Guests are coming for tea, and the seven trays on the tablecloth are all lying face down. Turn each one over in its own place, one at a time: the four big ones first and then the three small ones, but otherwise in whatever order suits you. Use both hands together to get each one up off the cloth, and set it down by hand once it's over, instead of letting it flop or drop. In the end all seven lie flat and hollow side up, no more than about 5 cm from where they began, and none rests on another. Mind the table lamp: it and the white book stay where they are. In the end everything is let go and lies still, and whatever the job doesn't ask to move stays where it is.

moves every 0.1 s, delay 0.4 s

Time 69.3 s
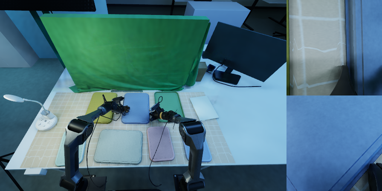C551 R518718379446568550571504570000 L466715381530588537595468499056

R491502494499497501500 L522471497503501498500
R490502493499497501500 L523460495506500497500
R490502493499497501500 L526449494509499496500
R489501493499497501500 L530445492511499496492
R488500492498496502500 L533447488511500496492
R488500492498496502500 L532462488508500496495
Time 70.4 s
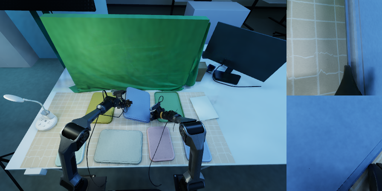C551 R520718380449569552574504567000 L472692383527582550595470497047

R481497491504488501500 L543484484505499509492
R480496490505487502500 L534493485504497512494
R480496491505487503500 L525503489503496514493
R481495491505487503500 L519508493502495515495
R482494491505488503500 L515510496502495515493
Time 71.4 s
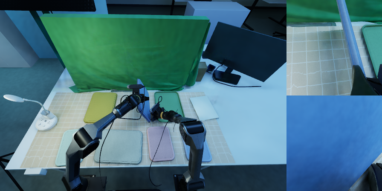C551 R519718380446567551565495576000 L498665380513568572599490492026

R494494496503495503500 L498515502498496505494
R495494497503495502500 L498515501497496504494
R496494497503496502500 L498516501497496504500
R497494498503496502500 L498516501497496503500
R498494498503496502500 L497516501497496502500
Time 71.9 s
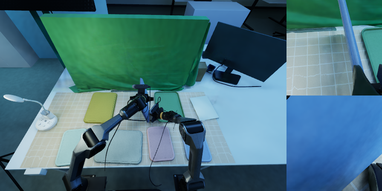C551 R517718379442564550560492580000 L502663379508566574600496494023

R498494498503497502500 L496516501497496501500
R500494499502498502500 L495517502497496501500
R500494499 L494517503497496501500
R500494499 L493517503497497502500
R500495499 L493517503497497503500
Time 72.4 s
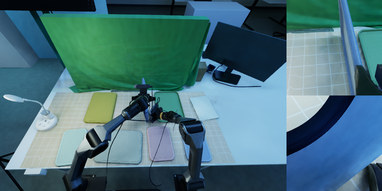C551 R516718378440563549557490582000 L504662379508566575600494494021

R500495500 L493518503497497503500
R501496500 L493517503497497503500
R501498501 L493517503497497503500
L494516503497498503500
R502500501 L494515503497498503500
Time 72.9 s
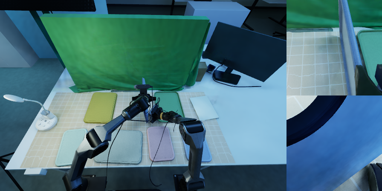C551 R516717378438562549556491583000 L505662379508566575600493495021

R502500501 L495514503497499503500
R502501500 L495514503498499503500
R502501500 L495514503498499503500
R502502500 L495514503498499503500
R502502500 L494514502497498503500
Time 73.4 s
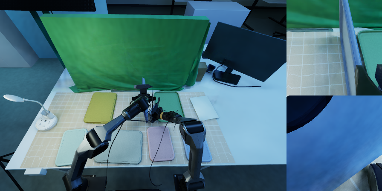C551 R515716378438561549555490583000 L505662379508566575600492496021

R502502500 L494514502497498503500
R502502500 L495514502497499503500
R501502500 L495514503498499503500
L495514503498499503500
L495514503497499503500
R502501501 L495514502497498503500
R503499502501499499500 L495513502498498502500
R504498503503498499500 L496511501499497500500
R506495505506495499500 L497512498500497499500
R509492507508493498500 L498513495
R510486508509491499514 L502511496500498498500
R509481509510490499509 L506510497500499497500
R508478509511489499511 L508509497500499496500
R507476509511489498506 L509508498500500496500
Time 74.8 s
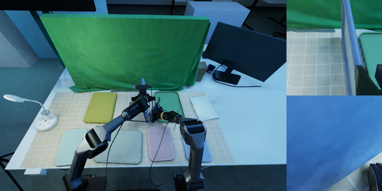C551 R517715379437560550553486584000 L503662379506564577600491499021

R506473509513488498514 L508508498
R505472509515487498511 L507508498499500498500
R504472509516487498515 L507508498
R504472509516487498511 L508508498499500498500
R503472509517486498516 L508508498
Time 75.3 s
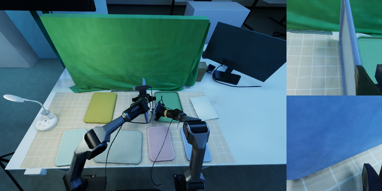C551 R521709382432555549542474587019 L505662379509561579599486500021

R502472509519486497512 L508508498499500498500
R500473508520485497516 L508508498
R500475508520485497511 L507508498499500498500
R499478507520486498516 L507508498
R499482506520487498511 L507508498499500498500
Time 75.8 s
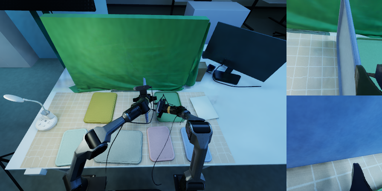C551 R522699386426546548526454585044 L507662379510560579599483501021

R499484505520487498516 L506508498
R499483507521487498511 L506508498499500498500
R497484506519489499506 L506506499499500496500
R496486504516492500500 L507504499499500494500
R496490502511495501500 L510500499499500491500
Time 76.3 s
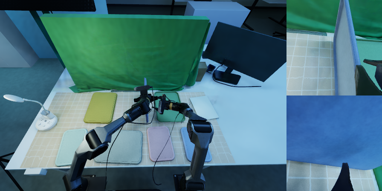C551 R521690388418536545509431572070 L508661379512559580598480501020

R497493502507496501500 L511496500499500489500
R498496502504498501500 L512486500499500485500
R498497501 L512476501500501483500
R499498501 L507477501500500487500
L502475508501499486500
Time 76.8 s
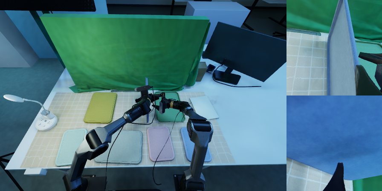C551 R520686389414529543500417556075 L512661379517557580596471500020

L497472515502499484500
L491473518502499484500
L487476518502499486500
L486476515503500488500
L488472512504500489500
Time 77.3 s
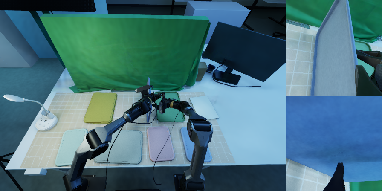C551 R520685390414528543500416555075 L516660379526558577590456502020

L491467509506501489500
L493466507506501491500
L494465508507502488500
L496465508507503485500
L496465509507504482500
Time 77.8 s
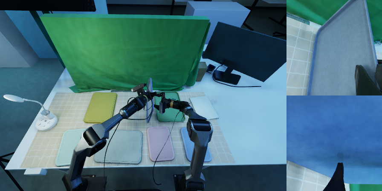C551 R520685390414528542500416555075 L511664384530559575585447507020

L496465509507504481500
L496464507507503485500
L497462505508502490500
L498461504509502494500
L497461503509501496500
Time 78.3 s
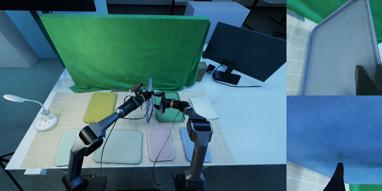C551 R520685390414527542500416555075 L510665386540555574576436507020

L497462503509501496500
L496463503509501496500
L497468503507501497500
L497479503505501498500
L499490502
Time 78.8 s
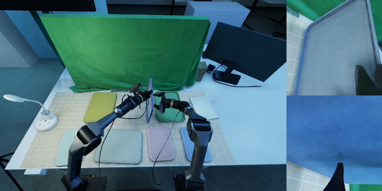C551 R520685390414527542500416555075 L510664387543552574572431506020

L500497501
hold
hold
hold
L502506500499501500516
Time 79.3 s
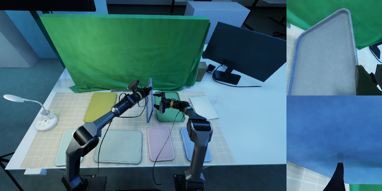C551 R520685390414527542500416555075 L509656388546546576571429500020

L503512501497503501516
L506517501496504501515
L509521501495504501508
L508519500496503501500
L510516500497502501500
L511512500
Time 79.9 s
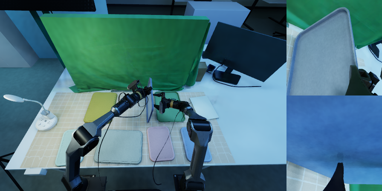C551 R520685390414527542500416555075 L510657388548546575570429499040

L510510500
L510511498498500501491
L511512497497500501491
L511513497497500502500
L511514497498500502500
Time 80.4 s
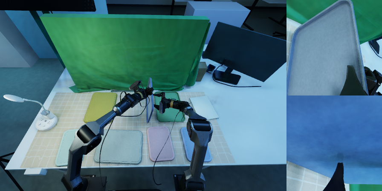C551 R520685390414527542500416555075 L513660389550547573570428499043

L511514496498500503500
L509513496498500502500
L506511497
L503510497498500502500
L502509498
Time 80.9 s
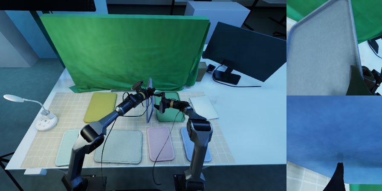C551 R520685390414527542500416555075 L517662389550547573569428499035

L502509498
L502509497498500502466
L502508497498500502466
L502505498499500501482
L503498498501501500493
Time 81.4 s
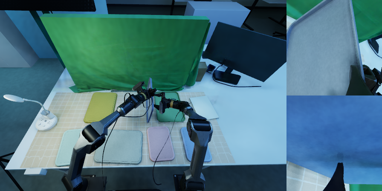C551 R520685390414527542500416555075 L518662389550547572569428499035

L502498498501501500493
L502498498501501500493
L502498499
L502498499
L502498499
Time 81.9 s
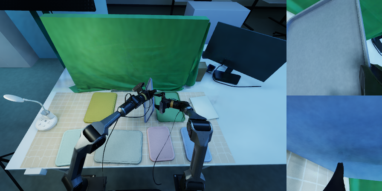C551 R520685390414527543500416555075 L518665388549550572571429501009

L502498499
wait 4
R498500500 L500493500
R497500500 L500487500
R513500500 L495488500500500504493
R528500500 L489490500500499507493
R527501499 L488494501500499506493
R526501500498507500494 L482497502500499510493
R522499500497514501494 L476496504501499513493
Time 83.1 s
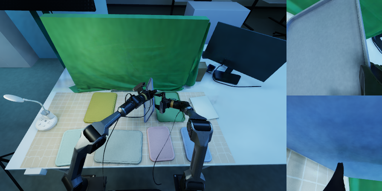C551 R520685390414527543501416555075 L518664388549551571572431500009

R520498501497520501489 L472497504501498517493
R522495504498524500492 L470497505502498518493
R523495505498525499488 L470498505502498518493
R523495505498525498491 L472500505502499519493
R522496504497525498487 L474503504502499519493
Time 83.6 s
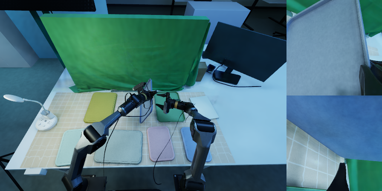C551 R529684390418526551509418557067 L515666386541559569582443500009

R522497503497525497491 L477506504502499519493
R523497502496524497486 L480511504501498520493
R524498502495524497490 L481514504501498520493
R525498502494524498485 L483517504501498520493
R526498501493524498489 L484519504501498520493
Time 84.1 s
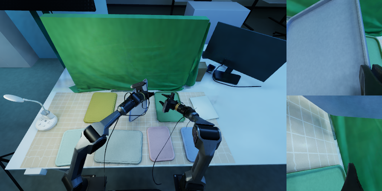C551 R537681392440528575528420553047 L507667386527566570594465497009

R527498500491524500485 L486521504501498520493
R527499499490523501489 L488522504501498520493
R525500498490521502486 L491528504501498516493
R524499499490519503490 L494534504501498511493
R518496500493514502495 L494529504501498507493
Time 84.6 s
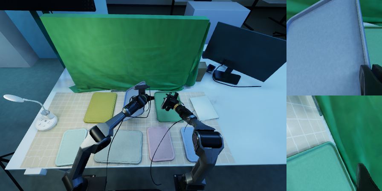C551 R546679394468535588544423546023 L504676386510571570599490496009

R517495500492513504490 L499531504501497504493
R517494500492513505491 L503534505501498502493
R515495500493512505500 L503528504
R516495499492512507500 L507530504501498501493
R516495499492512508500 L510535504500496500493
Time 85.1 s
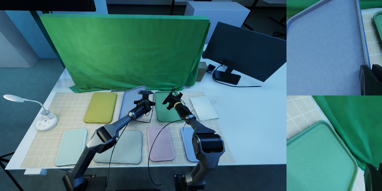C551 R555679394488546588559432543000 L505689386500571570600505495009

R514496499492510507500 L510534504499496500493
R513496499493508507500 L505533503499496500493
R513498499493506506500 L500529503499495500493
R513500499494506506500 L497525503500495499493
R511501499494505505500 L495522504500495498493
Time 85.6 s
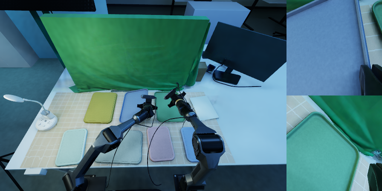C551 R560678395498554584573443538000 L511701386500570571599508492008

R509503498495504504500 L494520504499495498494
R508503498496503502500 L494519504499495498494
R509503499495503503500 L493519503498495498494
R510502499495503505500 L493519504498495498494
R511502499494504506500 L492519504498495498494
